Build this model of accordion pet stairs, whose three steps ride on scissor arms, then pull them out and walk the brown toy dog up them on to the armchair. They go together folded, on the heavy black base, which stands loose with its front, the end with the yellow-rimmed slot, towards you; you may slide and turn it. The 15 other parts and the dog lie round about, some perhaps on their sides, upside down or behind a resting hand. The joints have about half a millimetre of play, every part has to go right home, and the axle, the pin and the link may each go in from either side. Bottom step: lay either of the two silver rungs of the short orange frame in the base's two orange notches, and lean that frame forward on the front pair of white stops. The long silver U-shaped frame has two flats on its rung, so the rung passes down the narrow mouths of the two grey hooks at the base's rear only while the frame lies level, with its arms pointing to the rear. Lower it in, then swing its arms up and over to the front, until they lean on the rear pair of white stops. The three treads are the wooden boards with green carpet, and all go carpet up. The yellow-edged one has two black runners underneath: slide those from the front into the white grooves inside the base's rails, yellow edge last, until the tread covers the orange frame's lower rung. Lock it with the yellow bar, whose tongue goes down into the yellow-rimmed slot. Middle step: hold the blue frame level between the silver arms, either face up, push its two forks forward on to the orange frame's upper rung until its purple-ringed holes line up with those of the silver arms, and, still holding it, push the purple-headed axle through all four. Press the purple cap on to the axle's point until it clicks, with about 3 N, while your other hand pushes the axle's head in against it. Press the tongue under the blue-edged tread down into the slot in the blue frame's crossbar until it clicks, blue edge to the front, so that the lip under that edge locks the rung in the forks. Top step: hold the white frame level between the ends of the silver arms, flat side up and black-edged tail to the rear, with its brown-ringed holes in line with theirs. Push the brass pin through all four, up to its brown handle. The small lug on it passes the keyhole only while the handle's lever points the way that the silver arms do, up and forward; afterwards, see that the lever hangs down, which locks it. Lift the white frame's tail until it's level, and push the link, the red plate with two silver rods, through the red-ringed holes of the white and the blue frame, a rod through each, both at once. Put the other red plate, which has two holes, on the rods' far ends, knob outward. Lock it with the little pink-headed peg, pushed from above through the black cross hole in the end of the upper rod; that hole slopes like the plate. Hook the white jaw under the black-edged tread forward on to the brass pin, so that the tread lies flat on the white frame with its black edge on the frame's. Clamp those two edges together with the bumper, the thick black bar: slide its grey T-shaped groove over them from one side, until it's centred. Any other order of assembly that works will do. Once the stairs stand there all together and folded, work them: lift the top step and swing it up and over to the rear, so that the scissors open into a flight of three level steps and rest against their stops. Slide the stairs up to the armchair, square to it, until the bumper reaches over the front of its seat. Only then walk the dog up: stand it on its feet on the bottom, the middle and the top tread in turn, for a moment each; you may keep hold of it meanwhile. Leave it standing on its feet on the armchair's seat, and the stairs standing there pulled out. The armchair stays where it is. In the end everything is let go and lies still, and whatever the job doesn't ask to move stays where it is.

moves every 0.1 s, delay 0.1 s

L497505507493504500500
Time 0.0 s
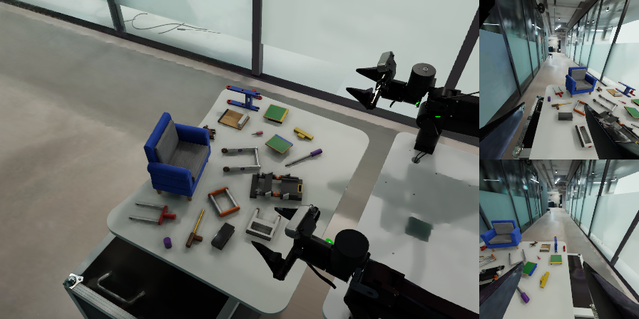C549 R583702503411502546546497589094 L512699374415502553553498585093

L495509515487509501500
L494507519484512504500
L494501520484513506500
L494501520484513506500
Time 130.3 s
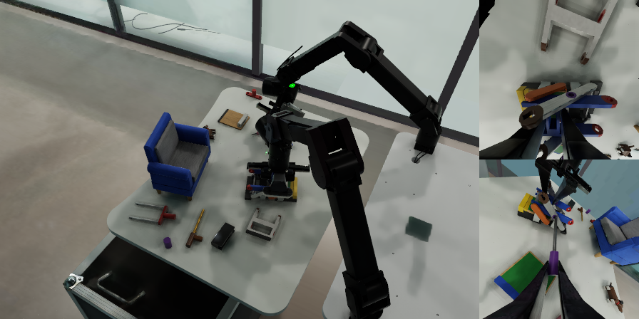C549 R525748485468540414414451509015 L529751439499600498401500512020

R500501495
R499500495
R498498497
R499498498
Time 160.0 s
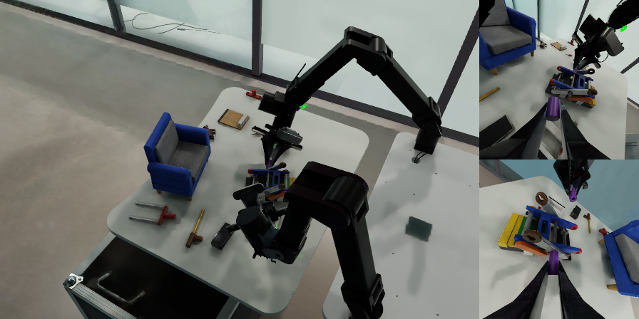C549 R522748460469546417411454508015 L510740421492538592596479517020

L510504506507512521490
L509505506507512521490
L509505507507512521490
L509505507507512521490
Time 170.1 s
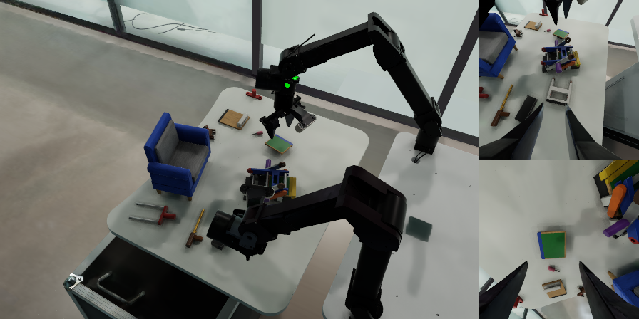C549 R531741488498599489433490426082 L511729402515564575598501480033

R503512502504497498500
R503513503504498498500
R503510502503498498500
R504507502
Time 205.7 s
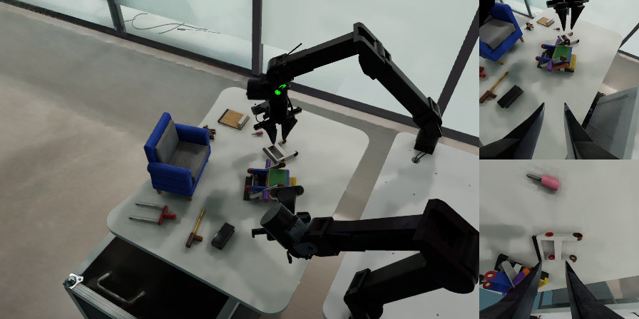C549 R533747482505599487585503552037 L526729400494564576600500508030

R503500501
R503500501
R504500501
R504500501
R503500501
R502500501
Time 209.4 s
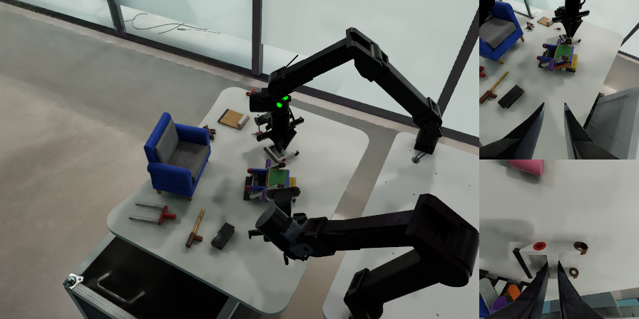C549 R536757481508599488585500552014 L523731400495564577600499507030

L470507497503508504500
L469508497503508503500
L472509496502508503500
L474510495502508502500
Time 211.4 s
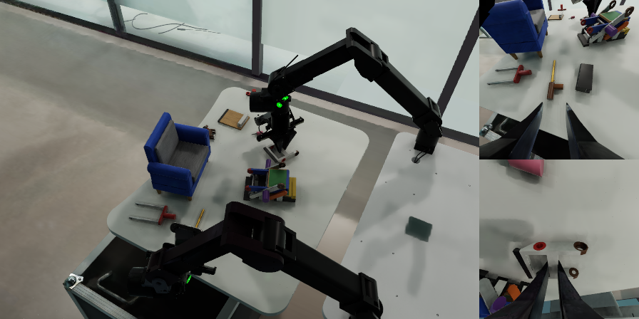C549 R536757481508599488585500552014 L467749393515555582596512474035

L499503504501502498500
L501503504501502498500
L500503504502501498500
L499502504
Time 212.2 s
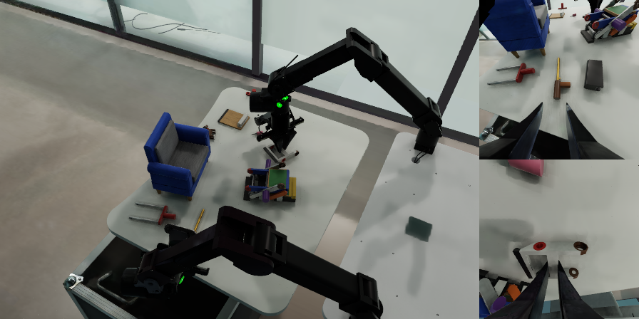C549 R536757481508599488585500552014 L463752394516554583595513473035

L504498501
L504498501
L504498501
L504499501
L503499501
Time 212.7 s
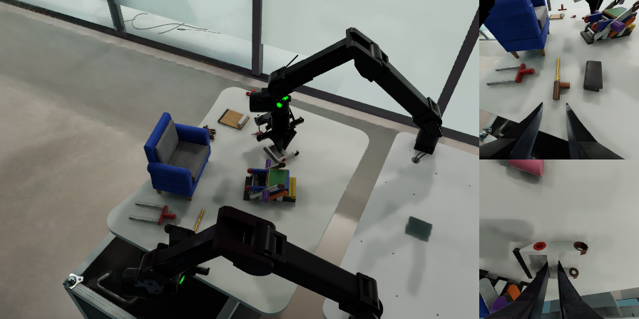C549 R536757481508599488585500552014 L464752394517553583596512473035

hold
hold
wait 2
L501503507500501500500
L502507512
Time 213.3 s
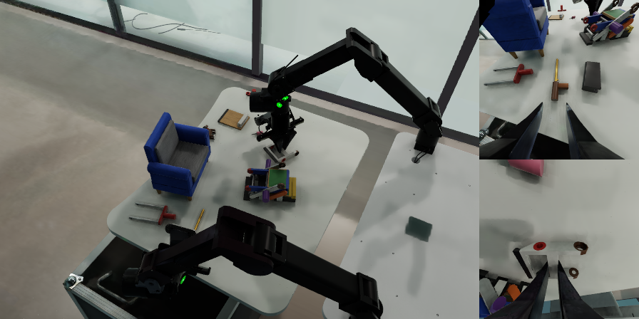C549 R536757481508599488585500552014 L465752395518553583596511473035

L503509514
L502510511500501499500
L500507506
L500506505
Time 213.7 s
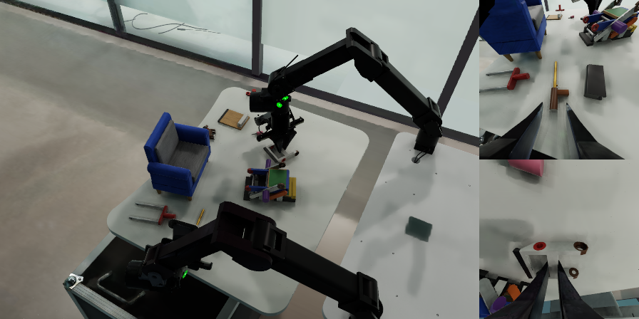C549 R536757481508599488585500552014 L466754400520553583595511471035

L500505505
L500506505
L501507506
L501507506
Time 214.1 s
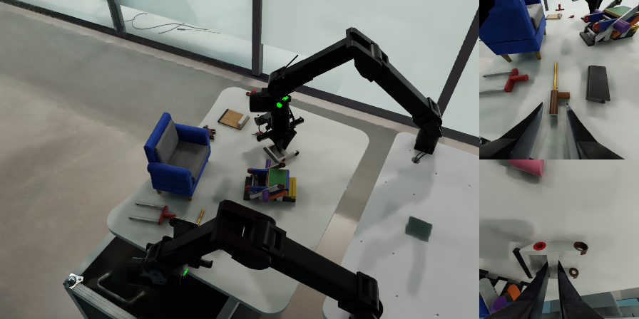C549 R536757481508599488585500552014 L466755401520553583595510471035

L501506506
L500505503
L499504501
L499503500
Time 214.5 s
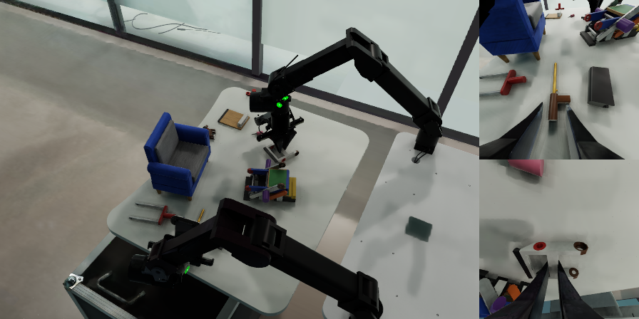C549 R536757481508599488585500552014 L467756403520553583595510471035

L499502500
L499502500500500500465
L499502500500500500465
L499502500500500500480
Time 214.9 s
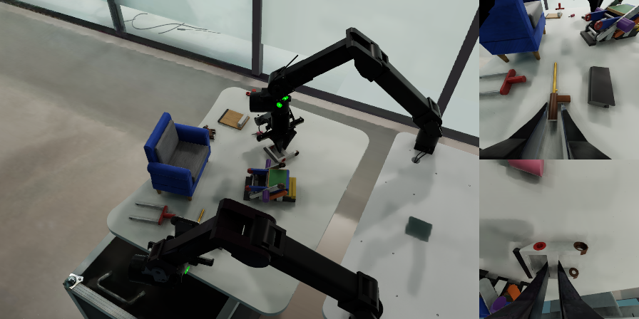C549 R536757481508599488585500552014 L467756403520553583595510471017

L500502499500500500487
L500501499500500500487
L500501499499500501487
hold
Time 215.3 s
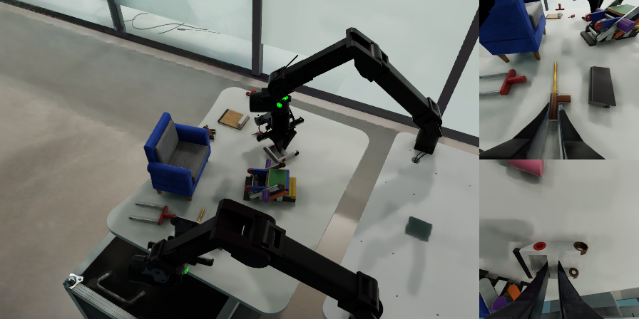C549 R536757481508599488585500552014 L467756403520552583595510471014

hold
hold
hold
hold
hold
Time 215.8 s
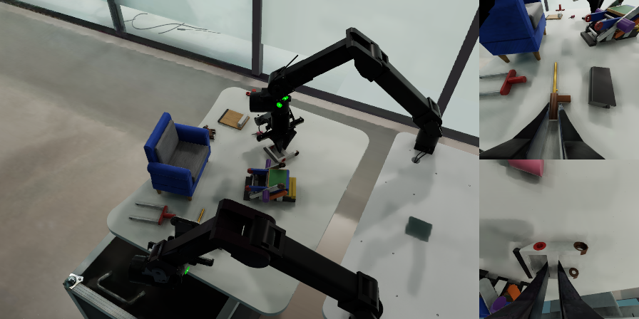C549 R536757481508599488585500552014 L467756403520552583595511471014

L500502499
L500502499
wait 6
R499480497499504501490 L509486499499499496490
R498460495498508501490 L519471498499498493490
R496452489497512502490 L530470500500497489490
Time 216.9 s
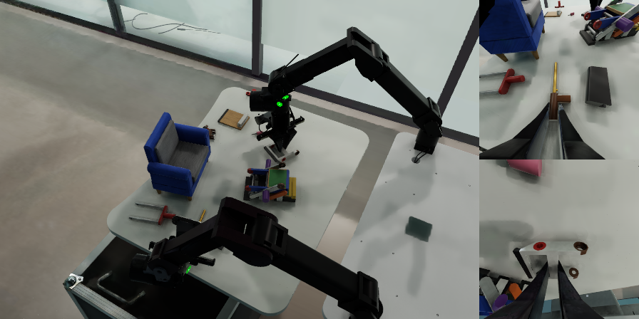C549 R536754481507599488587500550014 L469755402520555581595508471014

R495456483495514502490 L535473504504496486490
R498469483495513500490 L531480505504496486490
R495475477495513500490 L530481506505496486490
R491477471495514500490 L532479506505496486490
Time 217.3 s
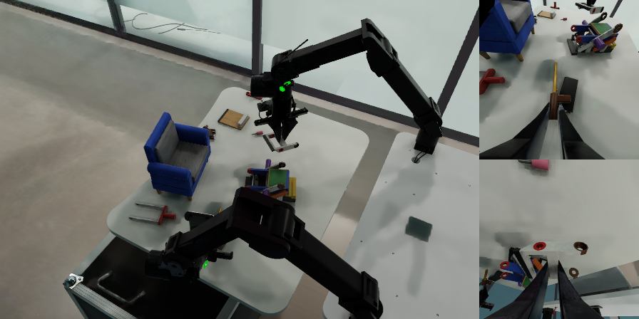C549 R534740476503599483593503535014 L481750400525556579596493475014

R491479470494513500490 L530480507506496487490
R491482468493513500490 L530479507506495486490
R490485467493514500490 L532479507506494485490
R489487468494513500490 L529479507507495486490
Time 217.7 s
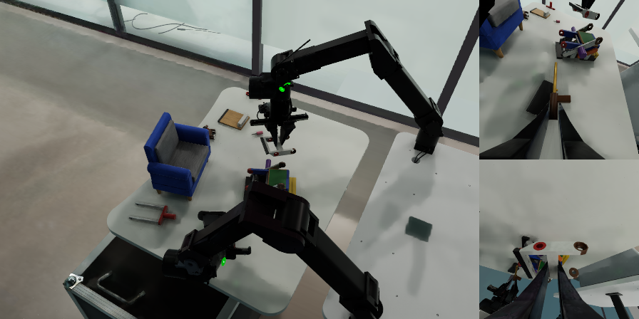C549 R530735465501597477598504520014 L494748400530555578595477479014

R489486466493513499490 L529479508507495486490
R488486466493514498490 L532478507507494485490
R490490468493513498490 L530478508507495486490
R493498472494511497490 L529479508506494486490
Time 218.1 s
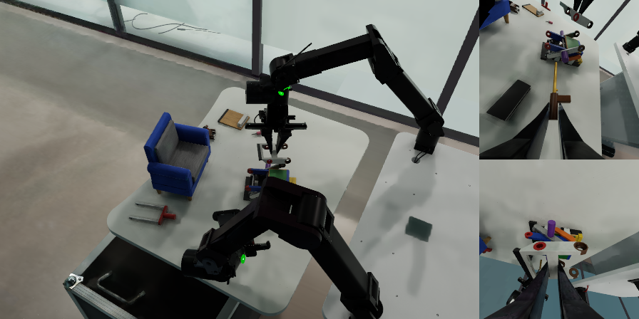C549 R526730452497596471600504504014 L506745399535552578591462484014

R492503477494509498490 L528480508506494486490
R492504481495508498490 L525481508507495486490
R493502486496506499490 L516482508507496490490
R496499492498503500490 L512485512507496492490
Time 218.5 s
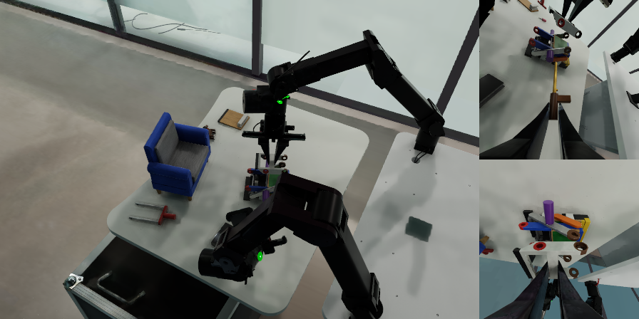C549 R524731444497594467600500493014 L517743399538549579586450489014

R497498496 L511487515508496493490
R498498498 L509488516508496494490
R498499498 L506487514508497494490
R498499498 L505487513508497495490
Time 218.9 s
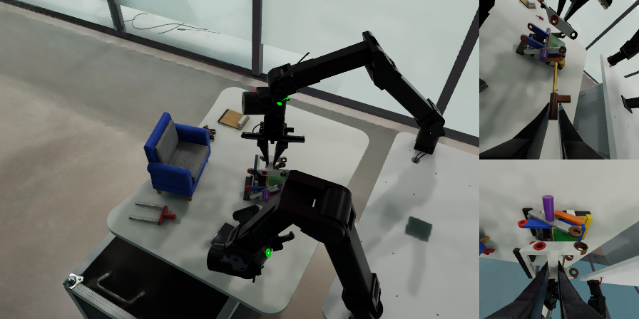C549 R523731443497594466600500491014 L522743401539547579584446491014

R498499498 L506487512508497494490
R499499498 L506487512508498494490
L505487512508498495490
L505487511508498495490
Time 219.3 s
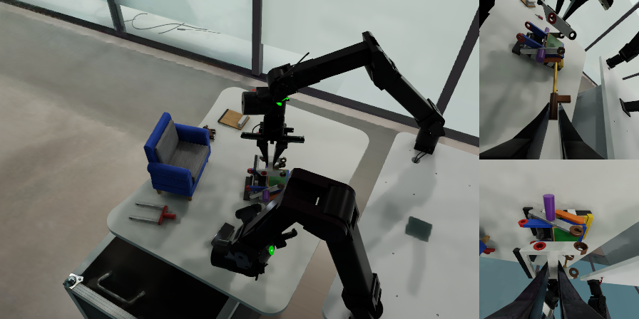C549 R523731443497594466600500491014 L524743403539547579583444492014

L502486509508498496490
L501486508508498496490
L500486507508499496490
L501486507508499496490
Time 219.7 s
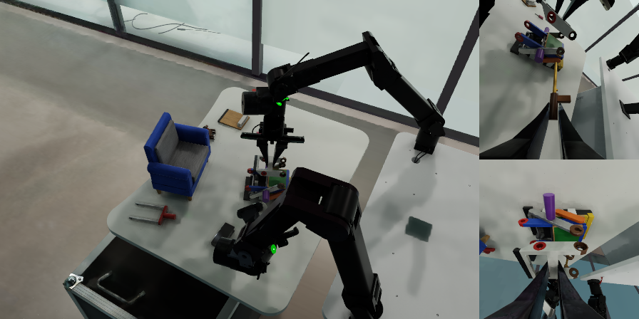C549 R523731443496594465600500491014 L525743403538547580582443494014

L501487507508499496490
L501487507508499496490
L500489506507499497490
L500492504505500498490
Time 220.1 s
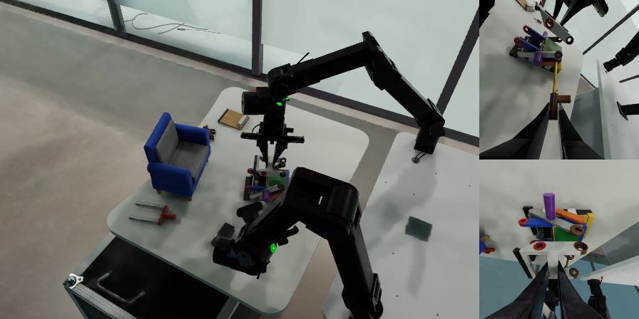C549 R523731443496594465600500491014 L525741404539543582581442492014

L501496502
L501498501
hold
hold
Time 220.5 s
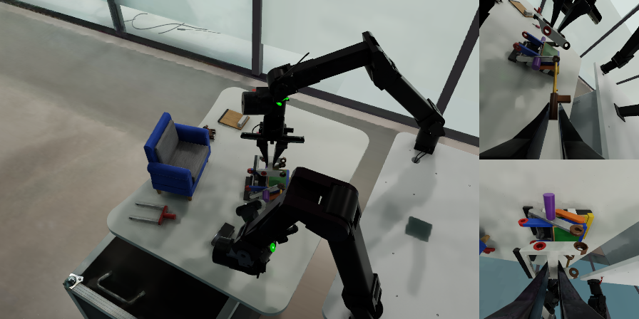C549 R523731443496594465600500491014 L525740405539540583581442490014

hold
hold
R499498499502501500490
R499496497504501499490
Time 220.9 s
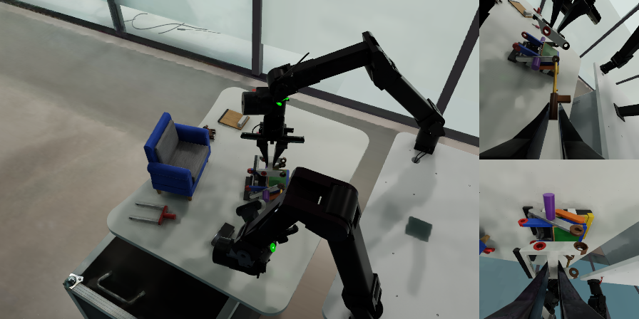C549 R523731443496594465600500491014 L525740405539539583581442490014

R499499499504501499490
R501505501503500499490
R501509504
R500509504
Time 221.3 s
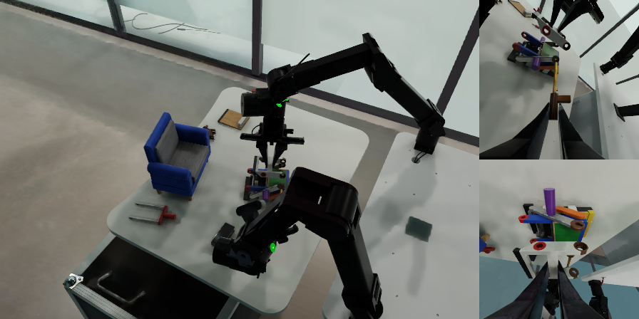C549 R523730441497595468600500490014 L525740405539539583580442490014

R499509503
R499509503
R499506503
R499504503
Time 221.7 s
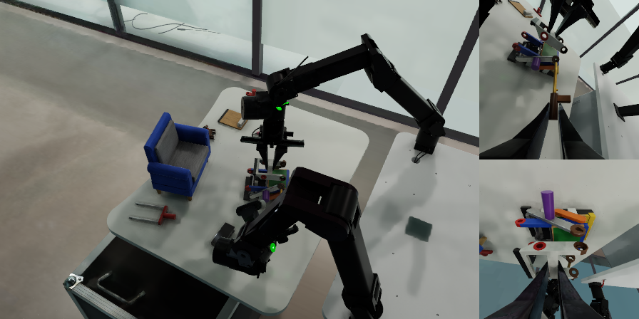C549 R523733441497595468600500490014 L525740405539539583580442490014

R499503505
R500503506
R500502508
R500501508
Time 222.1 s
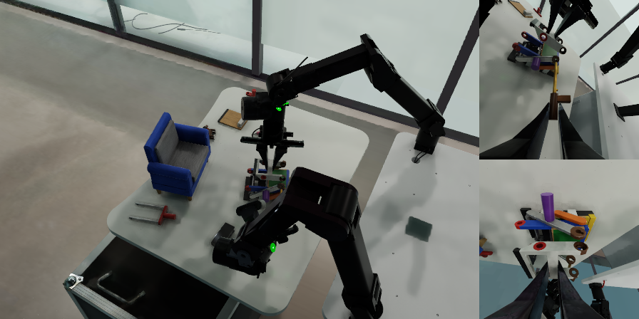C549 R523734442497595468599500490014 L525740405539539583580442490014

R500501508
R501500507
R500500506
R500499505
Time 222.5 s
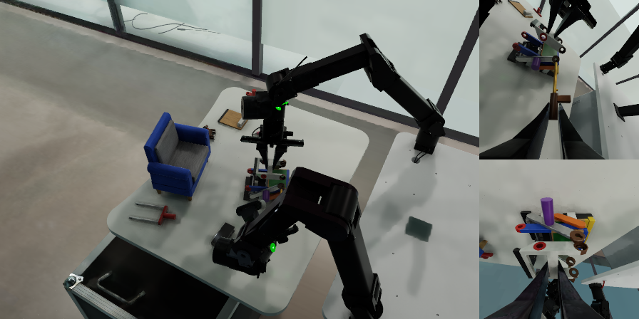C549 R523734443497595468599499490014 L525740405539539583580442490014

R500499505503500500490
R500500505505500500490
R500501505509500500490
R500503503512501499490
R500505502513501498490
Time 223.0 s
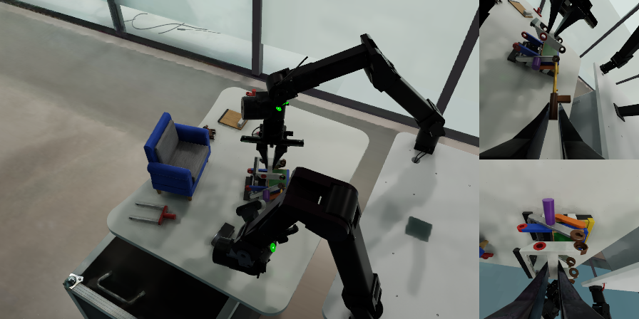C549 R523734443497596473600500490014 L525740405539539583580442490014

R501507502512501498490
R501507502510501498490
R500506502507501499490
R500505502506501499490
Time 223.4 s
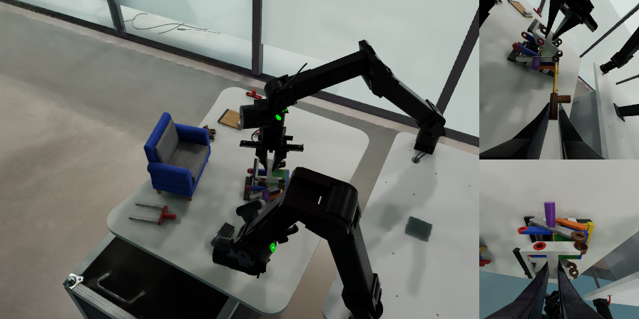C549 R523736442498599485600500490014 L525740405539539583580442490014

R500505501506500499490
R501506500505500499490
R501507499
R500505500
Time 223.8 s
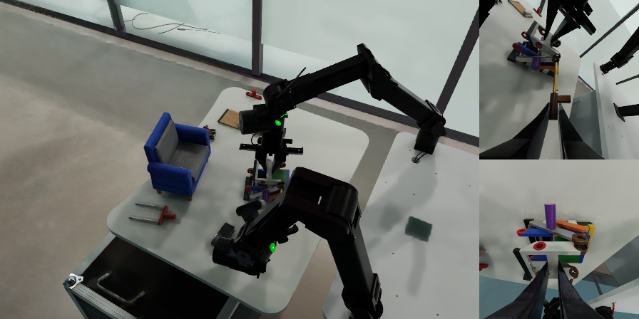C549 R523738442499600490600500490014 L525740405539539583580442490014

R500503500
hold
hold
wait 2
R500502500499500500490 L500500502
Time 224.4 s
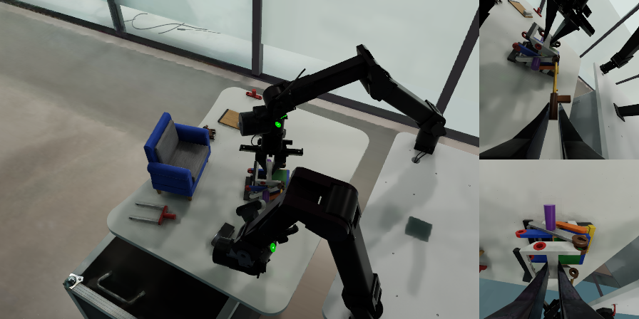C549 R523739442499600491599500490014 L525740405539539583580442490014

R499503501497500501490 L500500505
R499503500496500501490 L500501506
R498501500495500501490 L500501506
R498497501497499502490 L499500504
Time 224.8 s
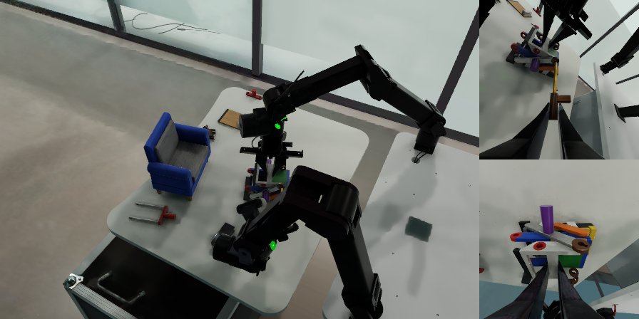C549 R523741442500599488599499489014 L525740407540540583580442489014

R498496500 L499500502
R498496501
R499495501
R498495501
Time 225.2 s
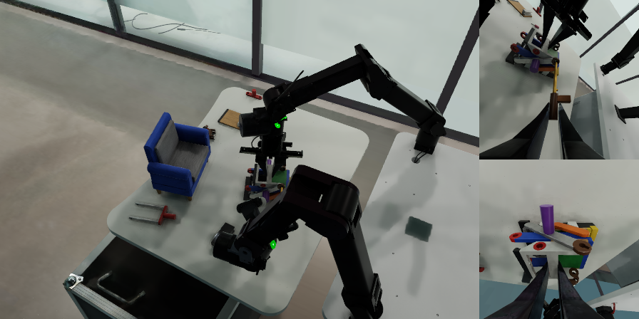C549 R523741442499599487599499489014 L525740407540540583580441490014

R499496501
R499496501
R499497501
hold
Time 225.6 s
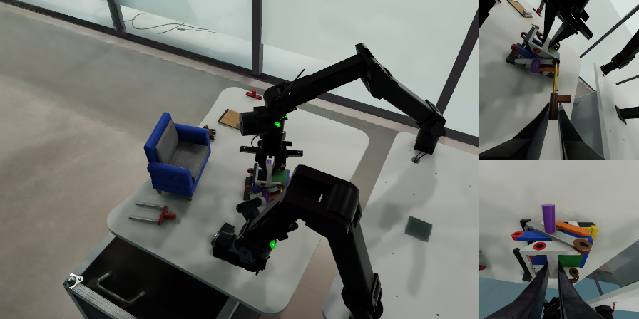C549 R523741442499599486599500490014 L525740408539540583580441490014

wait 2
R500498500 L500499501
R499497500 L500499503
R500498500 L500499504
L500500504
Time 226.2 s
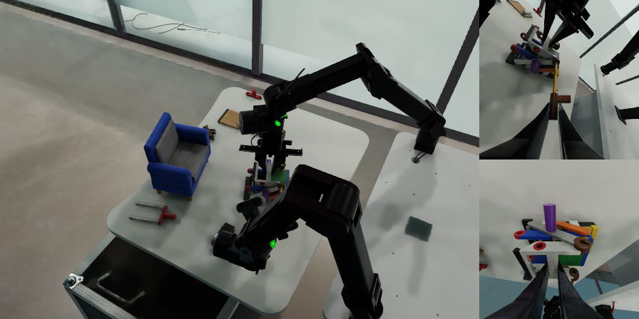C549 R522740442498599486600501490014 L525740408539539583580441490014

L500500502
hold
hold
hold
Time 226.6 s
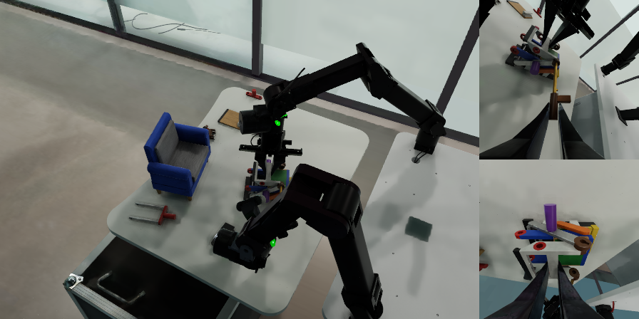C549 R522740442498599486600501490014 L525740409539539583580442490014

L501500501
R502501500 L501500501499499500490
L501500502
L501501502
L500501503
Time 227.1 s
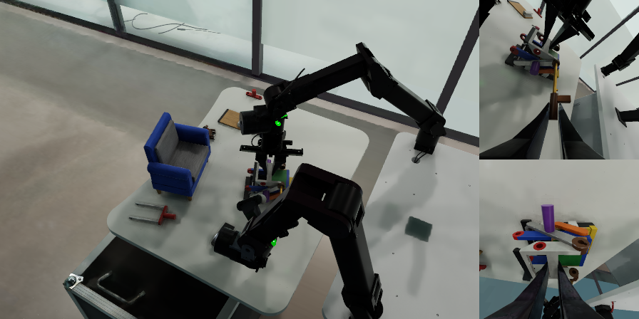C549 R523740442499599486600500490014 L525740409539539583580441491014

L500501502
L500501502
L500501502
L500501503
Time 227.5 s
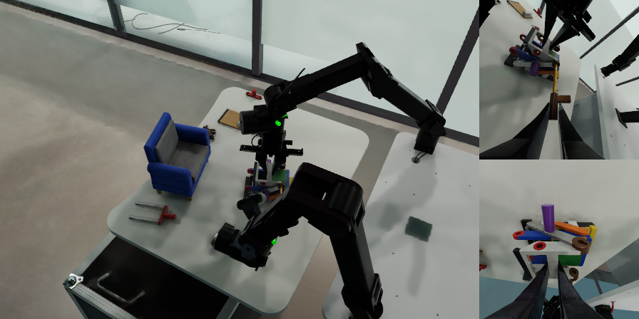C549 R523740442499599486600500490014 L525740410539539583580441491014

L500501503
L500501503
L500501502
L501501504
